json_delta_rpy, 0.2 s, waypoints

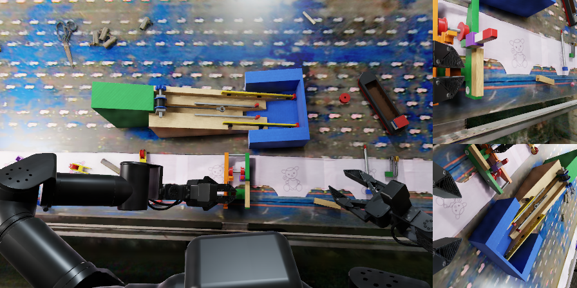R 269 -282 202, 54 54 -65, 71 -71 0, 56. L 246 17 61, 5 -71 -70, -100 1 -8, 12. Camera 153 -7 1102, 24 7 -97, 1 -100 -7

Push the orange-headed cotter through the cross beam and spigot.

{"right": {"position": {"x": 0.2, "y": -0.1, "z": -0.2}, "grip": 0.55}, "left": {"position": {"x": 0.0, "y": -0.1, "z": -2.8}, "rotation": {"roll": 0.0, "pitch": -0.2, "yaw": 0.1}, "grip": 0.00}}
